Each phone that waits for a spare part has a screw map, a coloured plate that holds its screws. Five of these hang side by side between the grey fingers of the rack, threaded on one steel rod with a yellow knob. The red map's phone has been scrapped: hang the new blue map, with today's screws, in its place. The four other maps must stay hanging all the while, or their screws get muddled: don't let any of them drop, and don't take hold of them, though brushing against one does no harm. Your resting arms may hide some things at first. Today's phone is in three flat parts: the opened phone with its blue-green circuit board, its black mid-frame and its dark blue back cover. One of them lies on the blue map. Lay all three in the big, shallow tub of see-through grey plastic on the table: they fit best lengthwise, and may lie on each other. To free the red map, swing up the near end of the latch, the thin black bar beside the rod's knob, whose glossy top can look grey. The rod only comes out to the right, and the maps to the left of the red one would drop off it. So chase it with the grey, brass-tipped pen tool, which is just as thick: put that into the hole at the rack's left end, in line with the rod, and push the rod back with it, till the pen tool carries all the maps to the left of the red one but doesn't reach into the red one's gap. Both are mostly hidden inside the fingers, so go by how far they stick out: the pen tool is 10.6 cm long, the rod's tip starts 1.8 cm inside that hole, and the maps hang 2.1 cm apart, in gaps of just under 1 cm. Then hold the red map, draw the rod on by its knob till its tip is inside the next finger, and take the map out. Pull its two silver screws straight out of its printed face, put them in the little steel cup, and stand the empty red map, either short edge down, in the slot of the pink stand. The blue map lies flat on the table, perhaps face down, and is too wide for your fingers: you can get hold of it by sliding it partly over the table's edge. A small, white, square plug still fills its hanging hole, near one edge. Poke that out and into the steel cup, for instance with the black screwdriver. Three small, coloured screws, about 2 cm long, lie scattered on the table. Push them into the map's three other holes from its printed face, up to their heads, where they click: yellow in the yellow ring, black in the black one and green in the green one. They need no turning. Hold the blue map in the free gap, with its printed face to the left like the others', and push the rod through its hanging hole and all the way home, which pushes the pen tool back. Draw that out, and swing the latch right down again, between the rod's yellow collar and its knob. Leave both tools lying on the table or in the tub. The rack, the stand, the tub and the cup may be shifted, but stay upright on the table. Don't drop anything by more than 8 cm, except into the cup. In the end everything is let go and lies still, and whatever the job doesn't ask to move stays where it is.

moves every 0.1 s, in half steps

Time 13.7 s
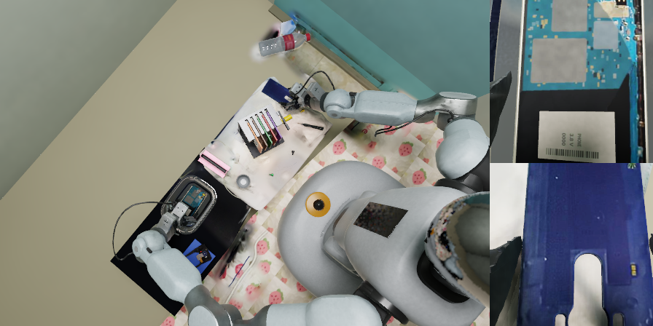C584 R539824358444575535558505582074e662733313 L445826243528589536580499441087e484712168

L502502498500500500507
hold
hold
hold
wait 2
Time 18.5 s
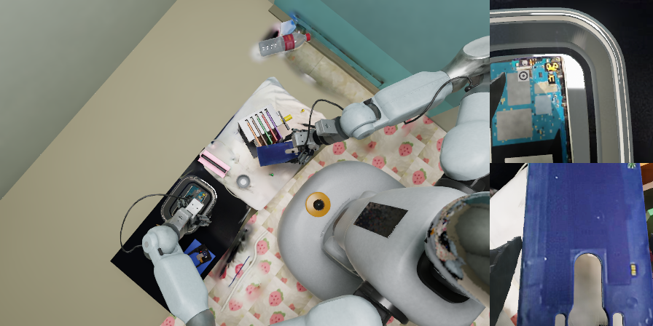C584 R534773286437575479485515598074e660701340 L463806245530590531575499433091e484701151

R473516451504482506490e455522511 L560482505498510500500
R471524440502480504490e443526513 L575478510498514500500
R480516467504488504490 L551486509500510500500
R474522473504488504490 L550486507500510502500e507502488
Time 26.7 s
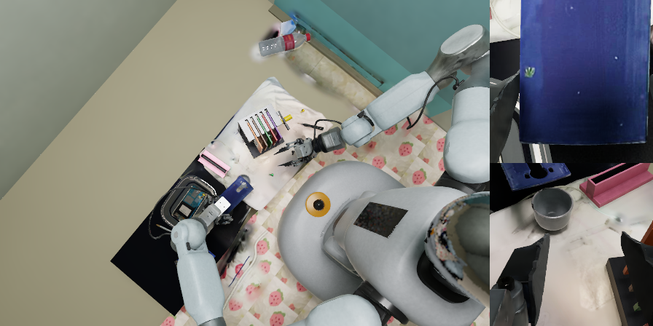C584 R531784283418552475471499596035e652695346 L482807244529593524568498427073e487700145

R546496540497518512460 L427506484500488502490
R544494536495516512472 L429506484500488500490
R544492542495518514487 L423508482500486500490
R542498544497518512500e541490484 L429506486500486502490
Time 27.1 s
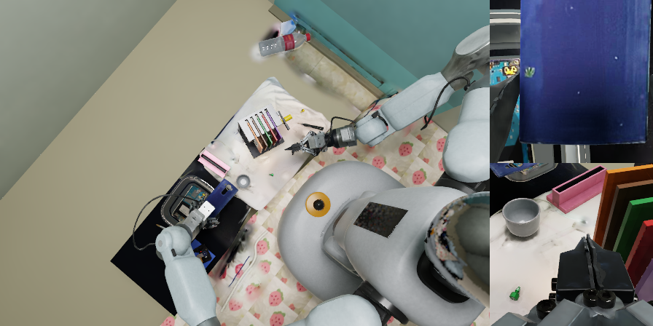C584 R538781292410541485483499599000e660692344 L469809240527593526574498433073e486701146

R544500542495518512500e537492484 L431506486498486502490
R543492550495520514500 L427506488500486500490e501516512
R543498546497518512500 L429506488500488502490e501516514
R540496542497516512500 L433510484500486502490
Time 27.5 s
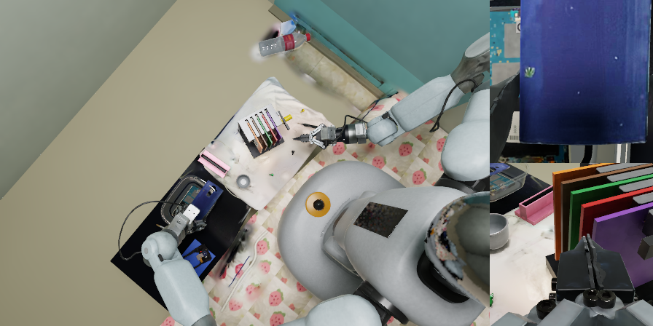C584 R545778301405530497497502600000e666691341 L455810238524593528580498439073e486702148

R540498538497516512500 L443512485500488500490
R536500536497514510500 L447508487500490500490
R529504522496510506500 L458504492500492500490
R517512517498506504500 L466506496500494500490
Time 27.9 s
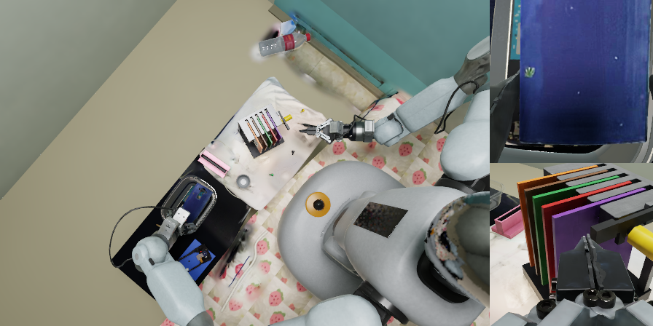C584 R550777308403522505506504600000e667691340 L447812235522593529583498444073e485704151

R509518510500504502500e507518490 L472508498500494500490
R504518506500504502500e507520490 L476508497
R502514504 L480506497
R500512506500502502500 L482506499500496500490
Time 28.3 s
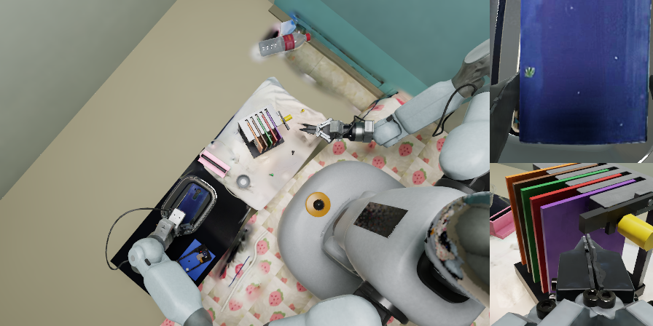C584 R550780310402520508509505599000e668694339 L443814235522593530584498446073e485705153

R500510506 L484506499
R502512504500502502500 L484506501
R502510504 L484504501502498502490
R504508500 L488502501
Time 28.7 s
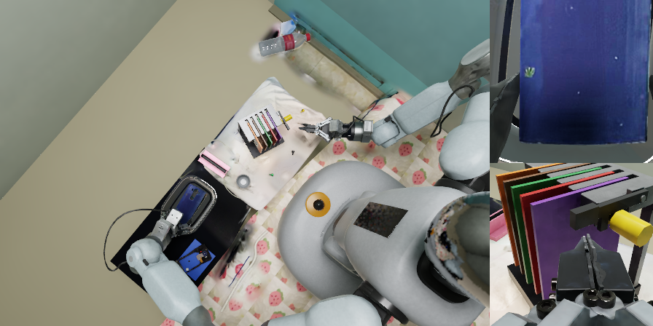C584 R550781311402519509510505599000e667696339 L440815234521593530585498447073e485706155

R504504498e508504494 L494500500
R502504496e508504494
R504504498
R504504498
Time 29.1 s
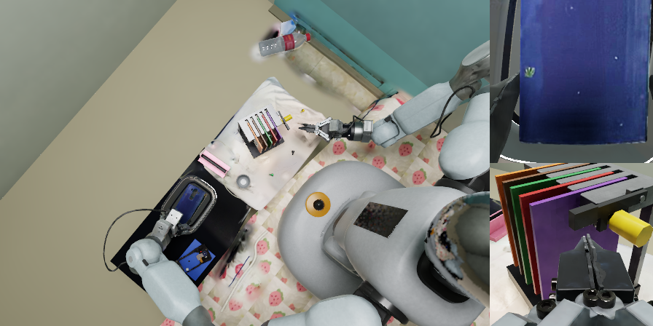C584 R550781311402519509510505599000e668696338 L440815234520593531585498448073e485706155

R504504498
R504504498
R504504498
R504504498
R504504498
R502504498
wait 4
R488512499 L500530500
R476522501498500498500 L500560500
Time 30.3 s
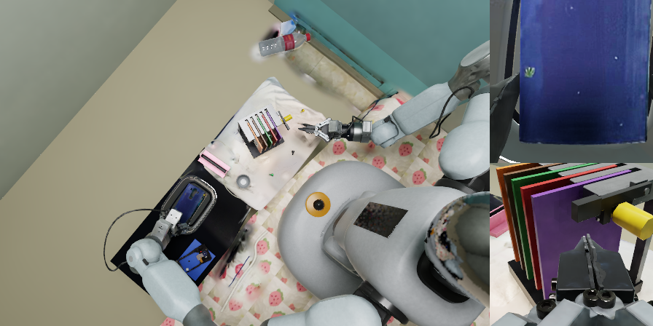C584 R549783311402520509510505599000e667698338 L439818235520593531585499447073e485707156

R474520505 L504564496
R468516510 L502534492498498498519
R462518508500498500500 L498510492498498500519
R460504508e497522490 L498500498498500500517
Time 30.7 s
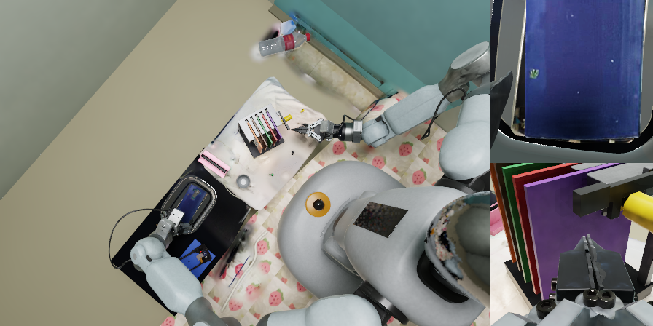C584 R543787311402520508509506599000e664702338 L440824235520593531585499448086e485710160

R464490510e505514490 L500500498500500500508
R482474507
R492462498
R496456500
